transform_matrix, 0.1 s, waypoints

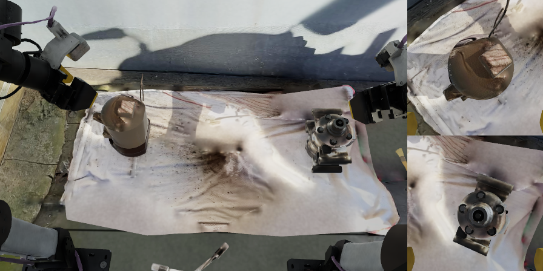R 297 -341 290, 46 26 -85, 39 -92 -7, 85. L 316 264 278, 36 -43 -83, -62 -78 13, 84. Camera -89 -17 822, 48 2 -88, 5 -100 0
right matrix: 0.798 0.389 0.460 0.297 0.297 -0.918 0.263 -0.341 0.524 -0.073 -0.848 0.290; gripper: 0.085
left matrix: 0.700 -0.616 0.360 0.316 -0.463 -0.776 -0.427 0.264 0.543 0.132 -0.829 0.278; gripper: 0.084

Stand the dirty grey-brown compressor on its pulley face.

right matrix: 0.797 0.384 0.467 0.298 0.289 -0.920 0.263 -0.341 0.530 -0.074 -0.844 0.290
left matrix: 0.684 -0.612 0.397 0.320 -0.461 -0.784 -0.416 0.267 0.566 0.101 -0.818 0.286; gripper: 0.085
